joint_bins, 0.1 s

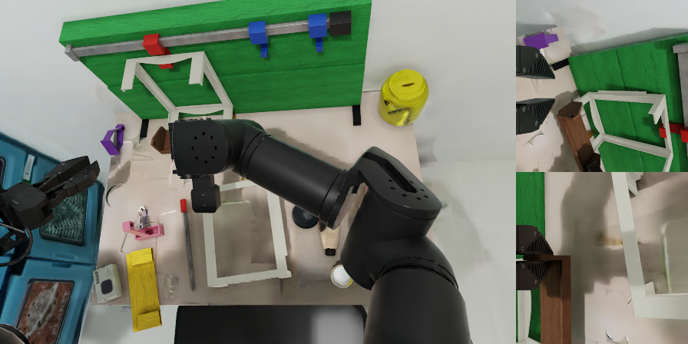R joints -46 -14 68 -80 77 -25 76, 489 41 94, 48 0 -88, 0 100 0, 6. L joints 37 37 24 -125 30 30 -24, 399 323 181, 75 -36 -56, -43 -90 1, 25. Camera 150 -205 829, 32 21 -93, 3 -98 -21

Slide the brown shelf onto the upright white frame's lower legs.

128 128 128 128 128 128 128 0 128 128 128 128 128 128 128 63
